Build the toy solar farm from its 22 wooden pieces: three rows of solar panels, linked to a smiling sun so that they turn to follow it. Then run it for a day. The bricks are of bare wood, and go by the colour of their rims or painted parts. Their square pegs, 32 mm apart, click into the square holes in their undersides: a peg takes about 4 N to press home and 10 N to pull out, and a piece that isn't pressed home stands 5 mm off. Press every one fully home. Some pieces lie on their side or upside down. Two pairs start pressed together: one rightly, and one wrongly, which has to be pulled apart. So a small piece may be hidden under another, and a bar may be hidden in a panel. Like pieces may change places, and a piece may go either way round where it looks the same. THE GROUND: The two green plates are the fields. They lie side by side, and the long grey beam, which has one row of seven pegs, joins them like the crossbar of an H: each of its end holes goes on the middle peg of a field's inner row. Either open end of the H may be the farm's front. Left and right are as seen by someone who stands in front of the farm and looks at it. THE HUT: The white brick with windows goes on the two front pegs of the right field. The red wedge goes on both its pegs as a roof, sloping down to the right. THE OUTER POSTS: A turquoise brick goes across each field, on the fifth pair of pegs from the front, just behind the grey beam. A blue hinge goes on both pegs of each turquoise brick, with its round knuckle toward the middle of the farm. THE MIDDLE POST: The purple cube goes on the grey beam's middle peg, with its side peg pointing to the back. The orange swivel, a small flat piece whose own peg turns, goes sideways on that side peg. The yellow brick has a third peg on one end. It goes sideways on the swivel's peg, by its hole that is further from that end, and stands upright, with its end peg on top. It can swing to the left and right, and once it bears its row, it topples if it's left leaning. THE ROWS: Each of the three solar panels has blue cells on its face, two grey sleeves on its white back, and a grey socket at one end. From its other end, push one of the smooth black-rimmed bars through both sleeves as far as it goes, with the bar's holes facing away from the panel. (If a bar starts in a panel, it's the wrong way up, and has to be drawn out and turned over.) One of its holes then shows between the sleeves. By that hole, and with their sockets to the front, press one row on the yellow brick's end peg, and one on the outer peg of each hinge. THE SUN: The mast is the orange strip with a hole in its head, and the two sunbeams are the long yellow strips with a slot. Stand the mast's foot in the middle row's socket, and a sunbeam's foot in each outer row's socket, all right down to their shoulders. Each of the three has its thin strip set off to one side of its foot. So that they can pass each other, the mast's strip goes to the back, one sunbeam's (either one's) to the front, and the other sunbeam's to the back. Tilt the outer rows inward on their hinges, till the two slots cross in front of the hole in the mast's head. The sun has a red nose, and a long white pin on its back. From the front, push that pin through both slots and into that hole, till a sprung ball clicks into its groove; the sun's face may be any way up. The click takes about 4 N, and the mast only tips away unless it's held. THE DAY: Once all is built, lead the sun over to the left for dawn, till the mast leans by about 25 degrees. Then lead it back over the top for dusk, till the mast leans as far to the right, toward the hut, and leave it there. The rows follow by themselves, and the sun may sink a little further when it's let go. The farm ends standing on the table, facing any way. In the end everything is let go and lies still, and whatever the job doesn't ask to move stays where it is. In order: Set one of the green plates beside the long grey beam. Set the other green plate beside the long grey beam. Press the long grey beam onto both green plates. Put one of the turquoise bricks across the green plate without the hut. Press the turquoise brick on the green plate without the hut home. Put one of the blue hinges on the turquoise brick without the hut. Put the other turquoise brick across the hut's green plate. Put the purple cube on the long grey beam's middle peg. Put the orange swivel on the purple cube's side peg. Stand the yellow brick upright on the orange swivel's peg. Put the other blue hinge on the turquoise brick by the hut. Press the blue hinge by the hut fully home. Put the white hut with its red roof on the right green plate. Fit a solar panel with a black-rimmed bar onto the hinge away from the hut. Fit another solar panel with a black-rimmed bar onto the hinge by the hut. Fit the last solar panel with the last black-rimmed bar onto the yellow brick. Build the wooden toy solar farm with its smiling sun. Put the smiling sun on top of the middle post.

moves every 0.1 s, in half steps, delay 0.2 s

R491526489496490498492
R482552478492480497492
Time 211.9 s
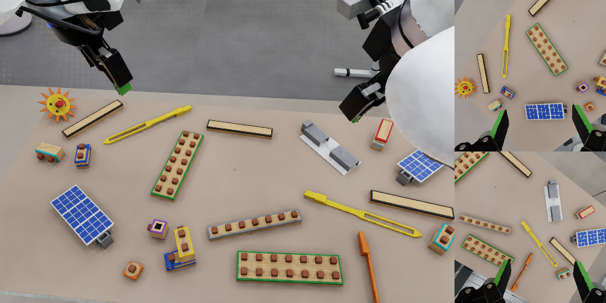C551 R559594352505592540586476545088e593555213 L449599373507597523568513428088e389551252

R479566472492478497495
R481558474494478499500
R481556472492478499500
R479558472492478497500
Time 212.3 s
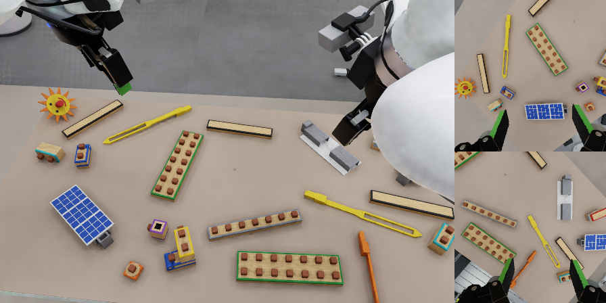C551 R555604347502594535579477557080e595556212 L449599373507597523568513428088e389551252

R481560474492478497500
R479560474492478499500
R481558474492478499500
R479558474492478497500
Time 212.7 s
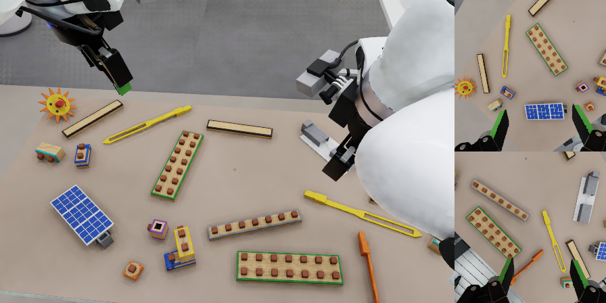C551 R551617341499596529567479571081e597556212 L449599373507597523568513428088e389551252

R479558474492478497500
R479560476490478497500
R479560476490478499500
R477560476492478499500
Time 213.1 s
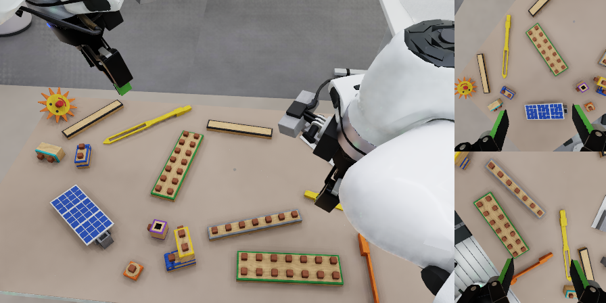C551 R546630335498598522553483583081e599555213 L449599373507597523568513428088e389551252

R477560476492478499500
R479560476492478497500
R480558478492480497500
R479558476492480497500
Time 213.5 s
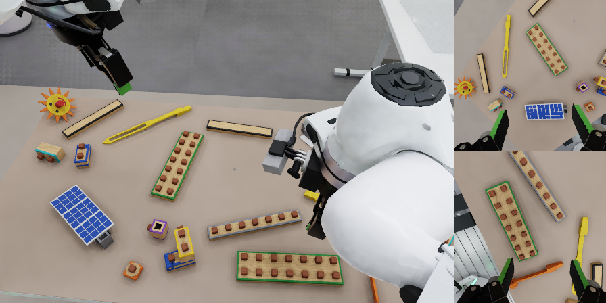C551 R542643330497599514538488592081e600554217 L449599373507597523568513428088e389551252

R477560474492478497500
R477560476492478499500
R487534489494488501500
R489530491494490499500
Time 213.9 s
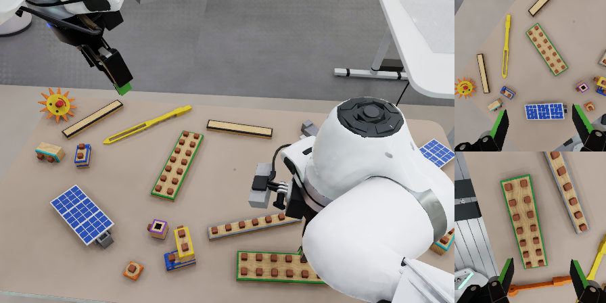C551 R538655324498600507522493597081e599553222 L449599373507597523568513428088e389551252

R489530487494486499500
R486540483494486499500
R491522493498494500500
R496516496500496500500
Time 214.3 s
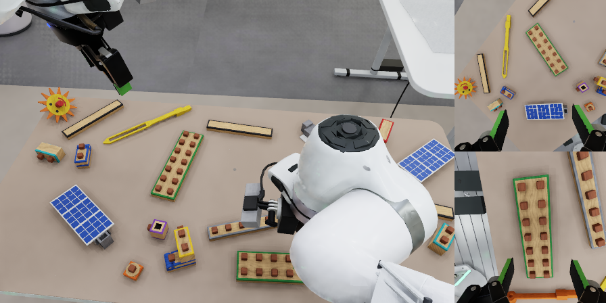C551 R535663321499600502512498599081e597552227 L449599373507597523568513428088e389551252

R494518497498496500500
R496524496
R496518498498498500500
R498512498
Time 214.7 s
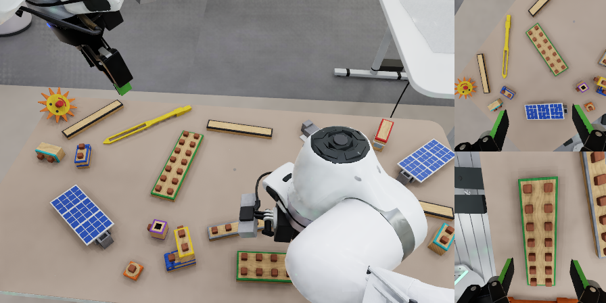C551 R534667320499600501509499600081e596551229 L449599373507597523568513428088e389551252

R496514496500496500500
R496516498
R496516498500498500500
R498508500
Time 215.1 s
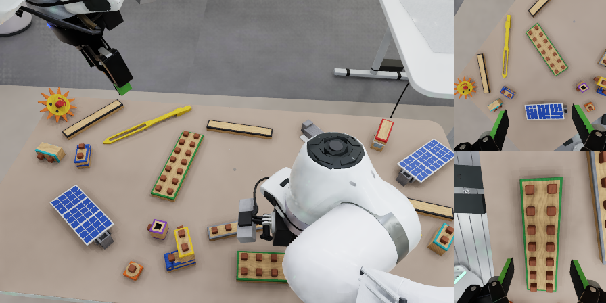C551 R534670319499600500506500600081e595551231 L449599373507597523568513428088e389551252

hold
hold
hold
R500526500
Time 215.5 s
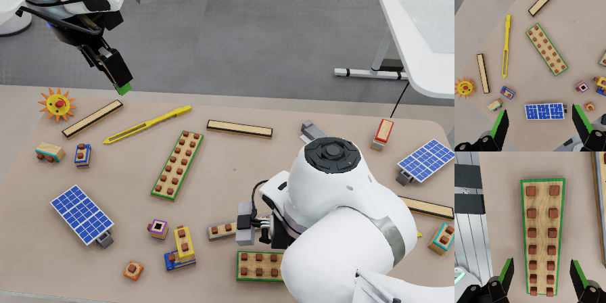C551 R533671319499600500506500600081e594551233 L449599373507597523568513428088e389551252

R498554502498500498500
R498560502
R499542506
R502518502
R502516500
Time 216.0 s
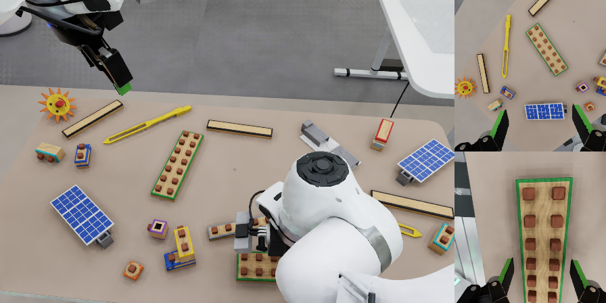C551 R533681319500600499506501600081e591551239 L449599373507597523568513428088e389551252

R500512502
R500508502
R502502502500500500491
R500502500500500500491
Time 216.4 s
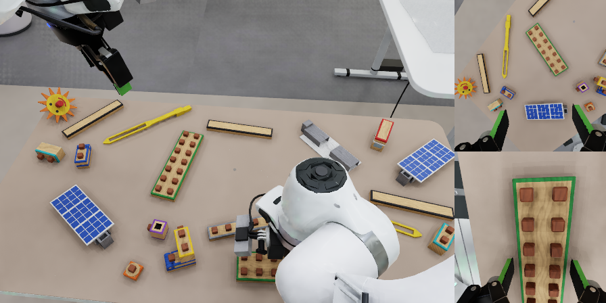C551 R533684319500600499506501600081e590551240 L449599373507597523568513428088e389551252

R502502502500500500460
R500502502500500500460
R500502502500500500460
R500502500500500500460
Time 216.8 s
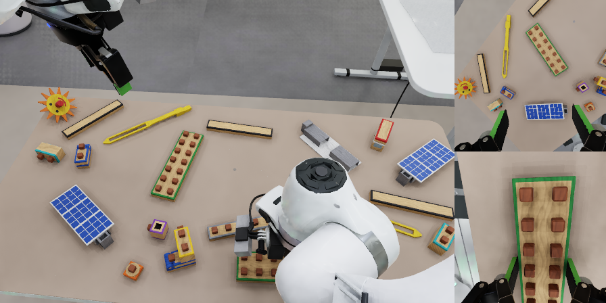C551 R533684319500600499506501600066e590551241 L449599373507597523568513428088e389551252

R500494500500500500460
R500486500500500500460
R500448500
R502414500
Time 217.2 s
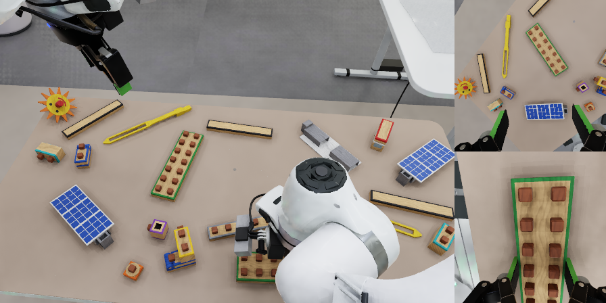C551 R533683319500600499506501600064e590551240 L449599373507597523568513428088e389551252

R502436498
R502482496
R500514498
hold
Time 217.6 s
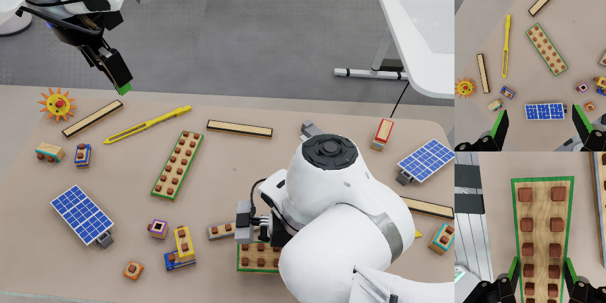C551 R533672319500600499506501600064e594551233 L449599373507597523568513428088e389551252

R500492498
R502494498
R500496498
hold
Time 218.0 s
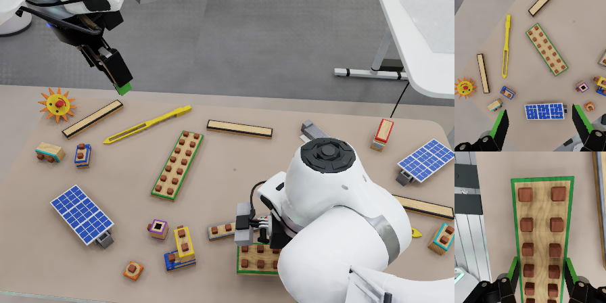C551 R533673319500600499506501600064e593551234 L449599373507597523568513428088e389551252

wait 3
R479500506500492500490 L507526507498494500492
R457498514500484500490 L515552513494488501492
R444498520500480500490 L522570520494488501493
R446500522500482500490 L520564520496488500500
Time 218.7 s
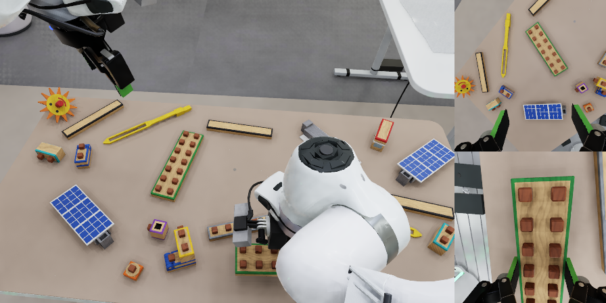C551 R530672320500600499501501600064e593551235 L450602374506597522571511430083e390551253

R450502519500482500490 L514556517496486500500
R449504517500480498490 L516558516494486501500
R463522514500488498490 L518562520494488501500
R477538510500494500490 L518562520494488501500
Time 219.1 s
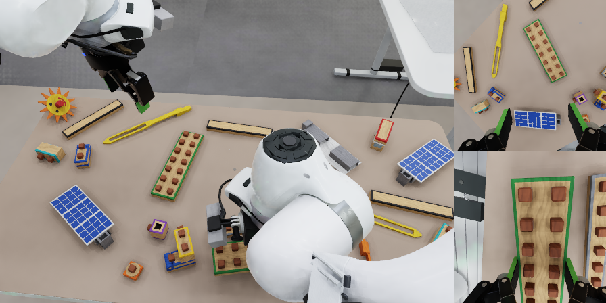C551 R519672323500600499487501599064e588551243 L454616377504598518577508437080e393551260

R491530507 L518560516496488500500
R496510504 L518558516496488500500
R500494500 L518560516494486501500
R502496500 L516562518494486501500
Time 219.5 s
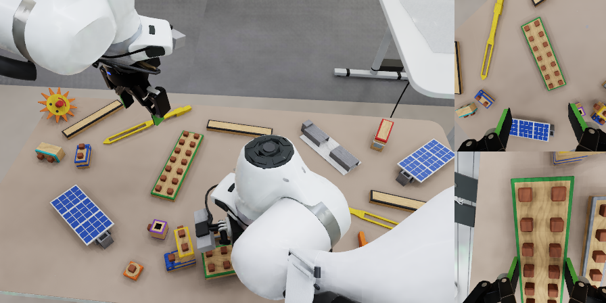C551 R515678325500600499482501598064e583552249 L458629381502599513583505444080e397551268

L518560520494488501500
L518560518496488500500
L518558518494488501500
L518560518494488501500
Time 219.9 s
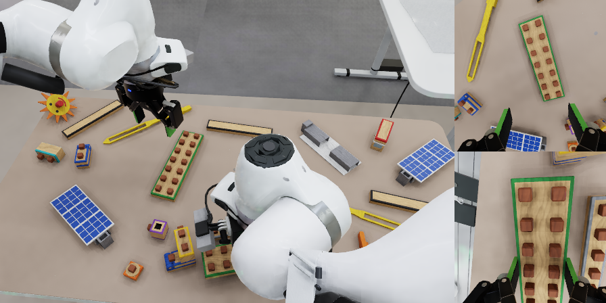C551 R515677325500600499482501598064e584552249 L461643384501600509588503452080e400553277

L520560520494486501500
L520558520496486500500
L511532511498494500500
L509528509498496500500
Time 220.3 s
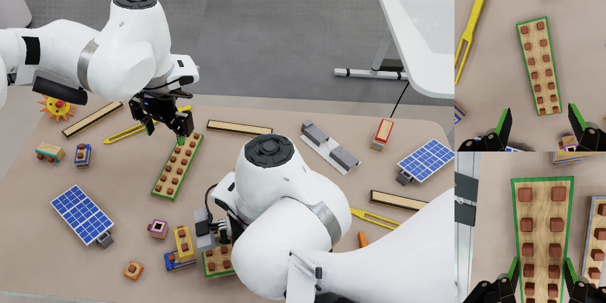C551 R515677325500600499482501598064e584552249 L465656387500600504592501461080e404556286

L509528509496492500500
L511540511496492500500
L509524509
L502512504500498500500
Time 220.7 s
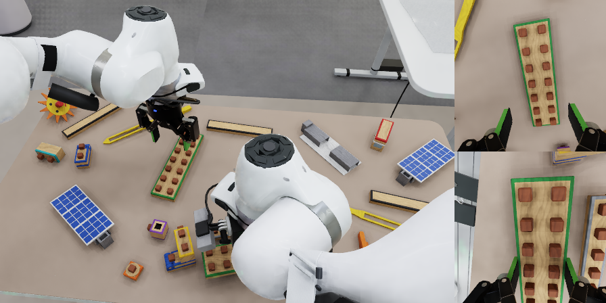C551 R515677325500600499482501598064e584552249 L467663389500600501594500466080e406559291

L500514502
L502522504498498500500
L505520506
L502512504500498500500
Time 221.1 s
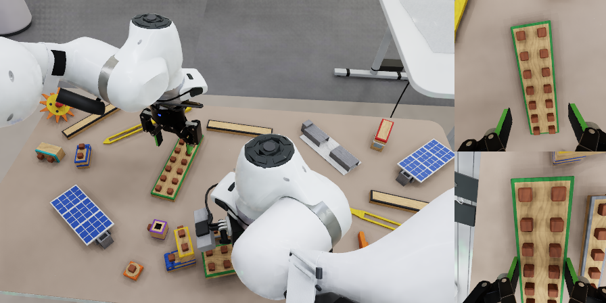C551 R515677325500600499482501598064e584552249 L468668390500600500595500468080e407560294

L502510502
L502514504500498502500
L502514504
L500508504
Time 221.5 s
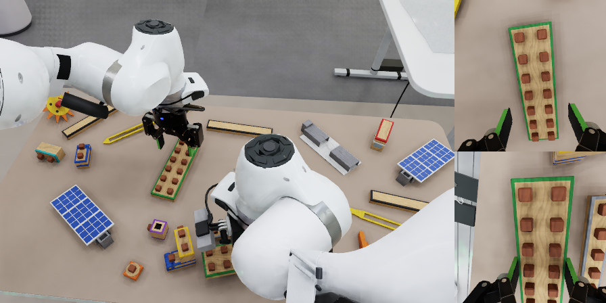C551 R515677325500600499482501598064e584552249 L469671390500600500595500469080e408561296

hold
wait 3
R500510500
R500518500
R498524500
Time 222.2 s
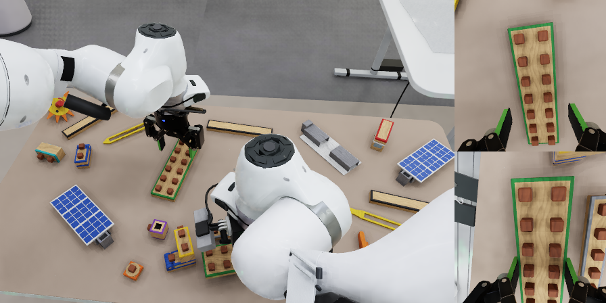C551 R515677325500600499482501598064e583552249 L469672391500600500595500469080e409562297

R496518502
R498514502
R500514502
R498514500
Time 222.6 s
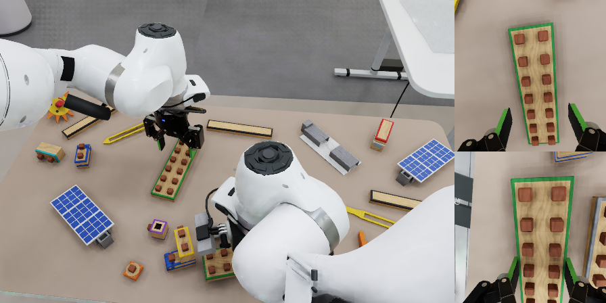C551 R515681325500600499482501598064e582552251 L469672391499600500595500469080e409562297

R498510500
R498506500
R500506502
R498506502
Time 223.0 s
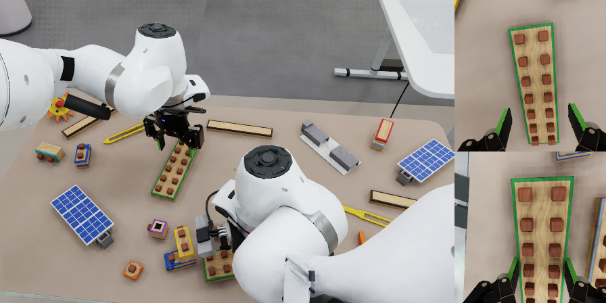C551 R515683325500600499482501598064e582553252 L469672391499600500595500469080e409562297

R498506502
hold
hold
hold
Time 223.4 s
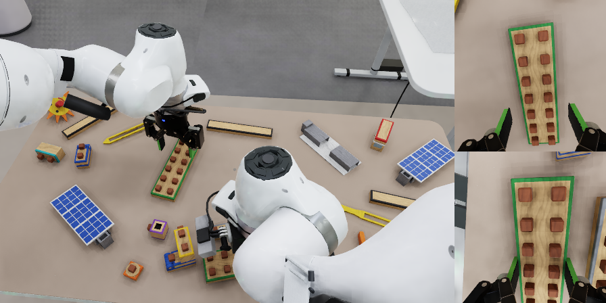C551 R515684325500600499482501598064e582553252 L469672391499600500595500469080e409562297

hold
R498502500500500500517 L500526500
R500502500500500500517 L500552502
R500502500500500500517 L502558502
R500500500500500500511 L502540504
R502492500 L500516502
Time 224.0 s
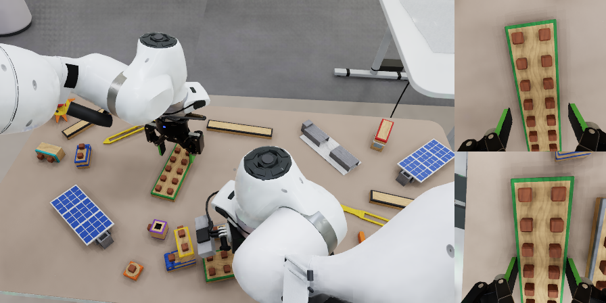C551 R515684325500600499482501598074e581553253 L468679390499600500595500469080e409563299

R502486500 L500514502
R502472498 L500514502
R502462498 L502510502
R502450496 L500504502500498498492
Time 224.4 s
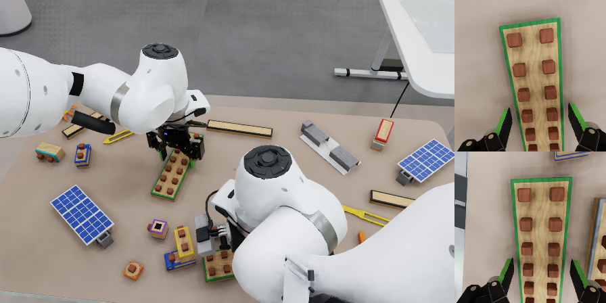C551 R515682325500600500482500598081e582552252 L468683391499600500595500469080e410565301

R502446496 L500502500500498498492
R502466496 L500502500500500500493
R502490496 L502500500500500500460
R500506498 L502500500500500500460
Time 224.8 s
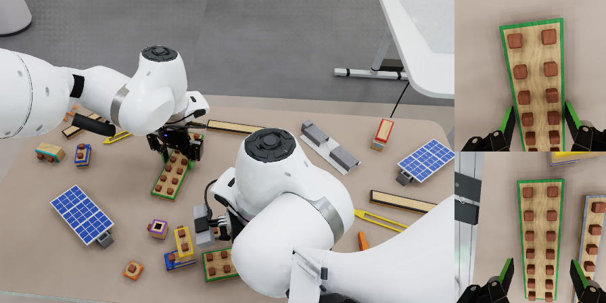C551 R515673325500600500482500598081e585552247 L468684391500600500595500470072e410565301

L500500500500500500460
L500500500500500500460
L500492500500500500460
L500484500500500500460
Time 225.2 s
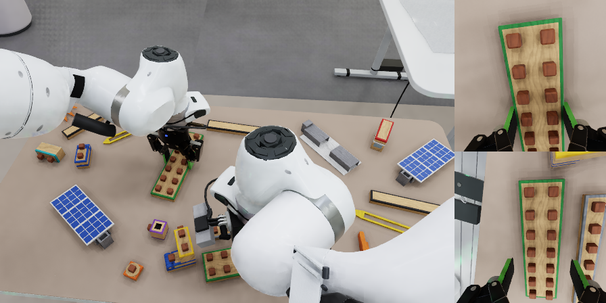C551 R515673325500600499482501598081e585551247 L469684391500600500595500470064e411565301

L500470500
L500466498
L502470498
L502480498
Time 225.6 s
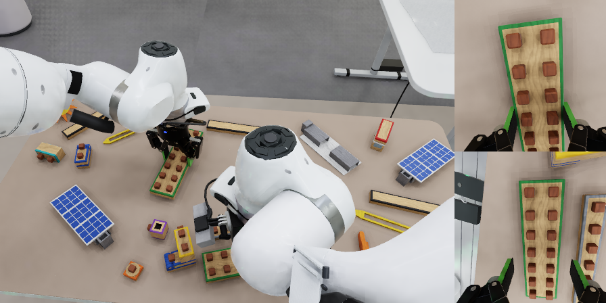C551 R515673325500600499482501598081e585551247 L468680391500600501595501470064e410564300

L502484500
L502484500
L502484498
L500484498
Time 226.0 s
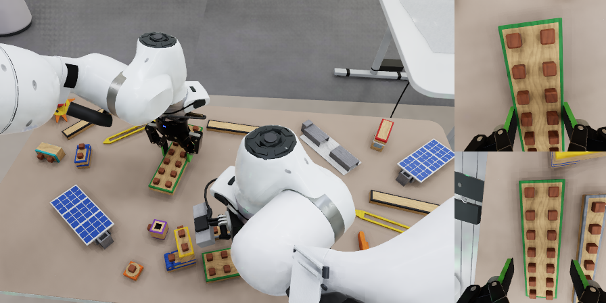C551 R515673325500600499482501598081e585551247 L469676391500600501595501470064e409563298

L500484498
L500490500
L502496498
hold
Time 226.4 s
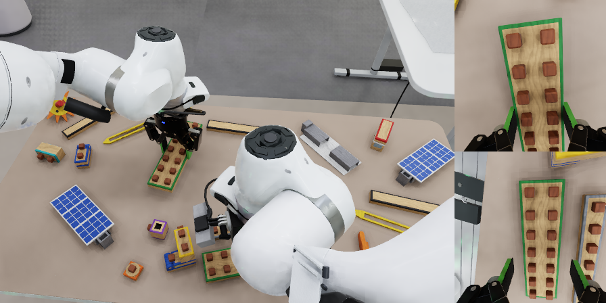C551 R515673325500600499482501598081e585551247 L468673391500600501595501470064e409562297

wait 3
L521500494498518500490
L539498488498534500490
L551498487500538500490
L543498490502538500490
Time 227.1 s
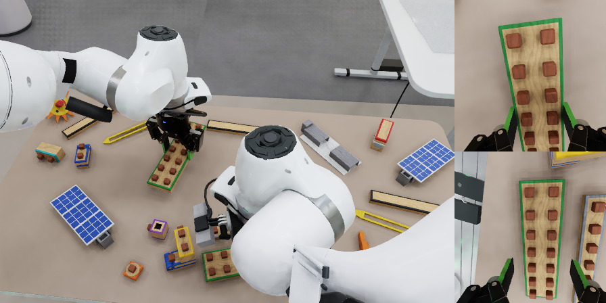C551 R515673325500600499482501598081e585551247 L471673390500600500592500461064e409562297

L541500490500536500490
L545500489500536500490
L547500487500538500490
L545498487500538500490
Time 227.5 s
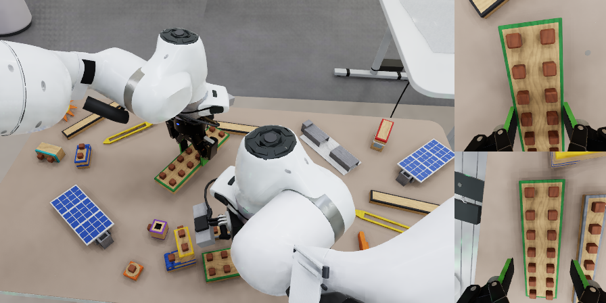C551 R515673325500600499482501598081e585551247 L481673387500600500577500437064e412564299

L541498488500538502490
L543500490500538502490
L545500487500536500490
L545500489500536500490
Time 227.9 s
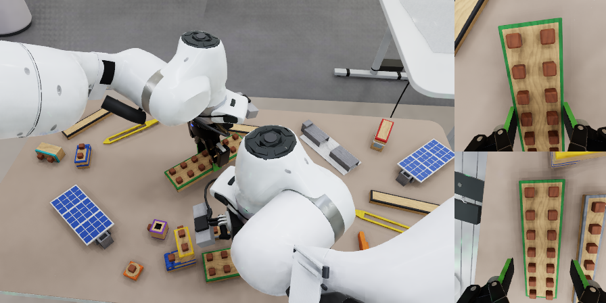C551 R515673325500600499482501598081e585551247 L491672384500600500555500417064e415566300

L539500490500534502490
L535502492500530502490
L527504493500524500490
L516510498502514500490
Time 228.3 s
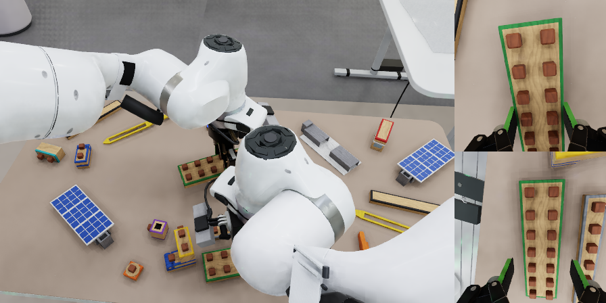C551 R515673325500600499482501598081e585551247 L500673381500600499531499405064e417568302

L510514499502506500490
L508516499500504500490
L508514499500506500490
L508512501
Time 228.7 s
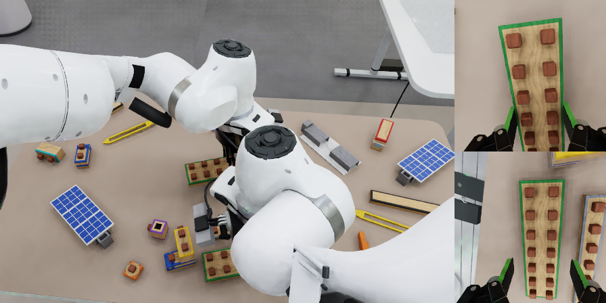C551 R515673325500600499482501598081e585551247 L503675380500600500522500402064e419570304

L510512499502504500490
L508512499
L504506502
hold
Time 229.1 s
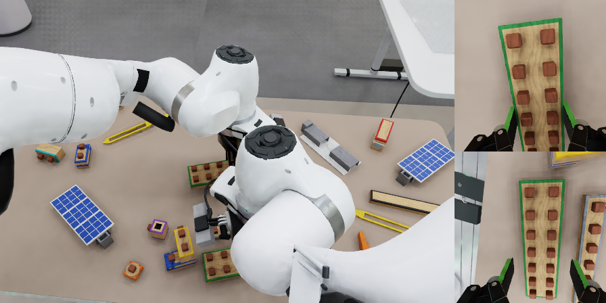C551 R515673325500600499482501598081e585551247 L505677379501600500519499402064e420571305

hold
hold
hold
hold
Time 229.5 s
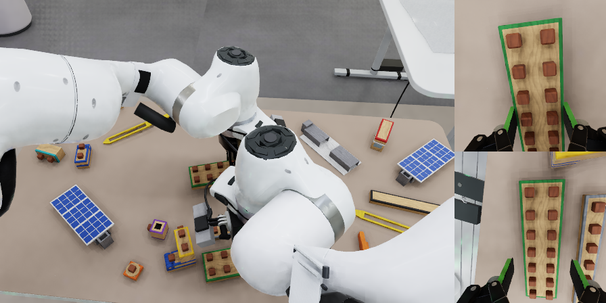C551 R515673325500600499482501598081e585551247 L505678379501600500519500402064e420571305

L500510500
L500520498500502500490
L500524500
L500516500
L500510502
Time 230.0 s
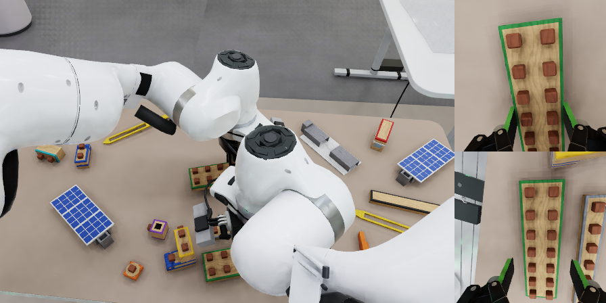C551 R515673325500600499482501598081e585551247 L505680379500600500518500402064e420572305

L500512500
L500512500
L500510500
L500506500
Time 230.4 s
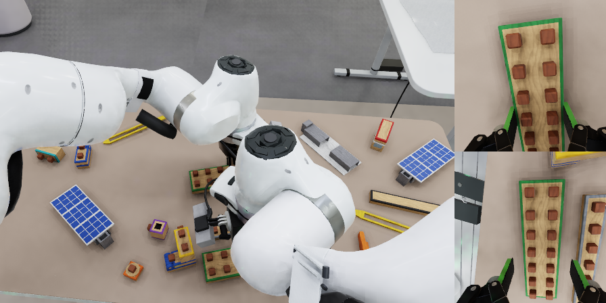C551 R515673325500600499482501598081e585551247 L505683379500600500518500402064e421572306

L500506500
L500506502
hold
hold
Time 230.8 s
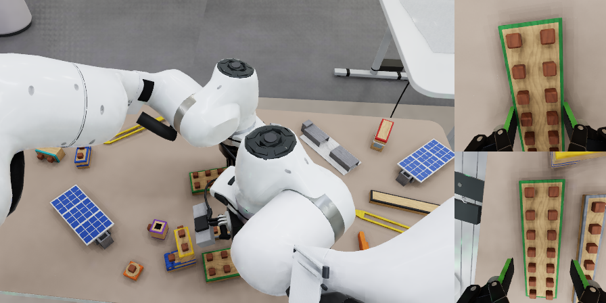C551 R515673325500600499482501598081e585551246 L505684379500600500518500402064e421573307

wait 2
R518486480500500500467 L500502502500500500517
R534472462500500500467 L500502500500500500517
R543464451502500500471 L500502500500500500517
R539468454502498500480 L500500500500500500512
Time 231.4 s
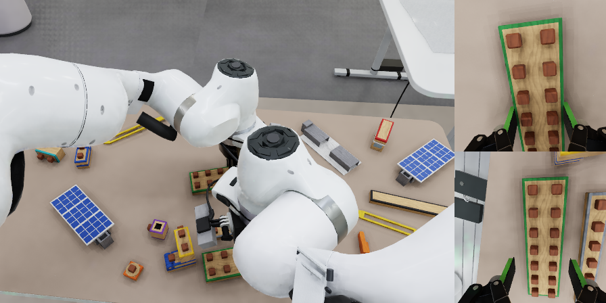C551 R517671323500600499482501598073e587551244 L505684379500600500518500402066e421573307

R538474458500498500490 L500490498
R540470460 L500484498
R544466475 L498472498
R545468491 L500464496
